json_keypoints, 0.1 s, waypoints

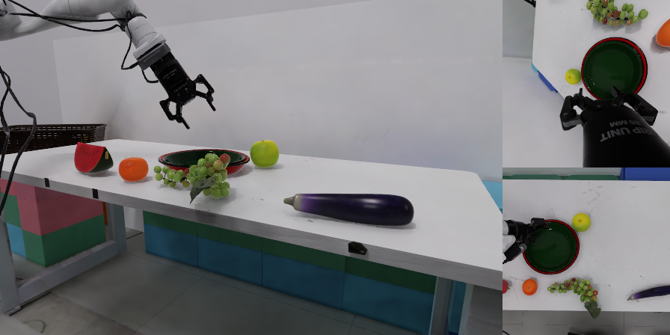R 529 186 134, 41 -40 -82, -72 42 -56, 81. Camera 99 -639 203, 57 79 -22, 81 -59 0
{"arm": {"points": [480.5, 234.0, 233.1, 565.6, 165.2, 162.5, 493.0, 207.5, 106.2]}}

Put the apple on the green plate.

{"arm": {"points": [511.6, 197.1, 234.0, 601.7, 148.8, 152.6, 513.8, 176.2, 105.0]}}
